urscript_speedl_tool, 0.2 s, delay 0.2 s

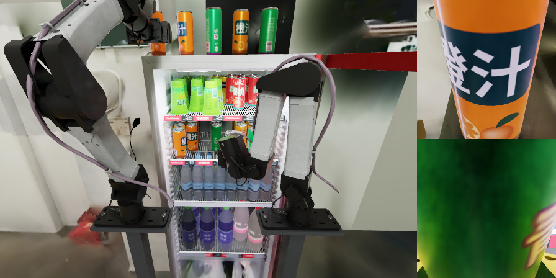R 89 343 670, 3 22 97, 100 -2 -3, 54. L -186 -69 729, 4 23 97, 100 -1 -4, 79. Camera 428, 0 38 92, 100 1 0

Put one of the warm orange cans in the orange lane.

speedl(in_tool([0.014, -0.005, 0.116, 0.01, 0.01, -0.02]), a=5) # right
rq_move(219) # right
speedl(in_tool([0.040, -0.002, 0.079, 0.00, 0.03, 0.00]), a=5) # left
rq_move(39) # left
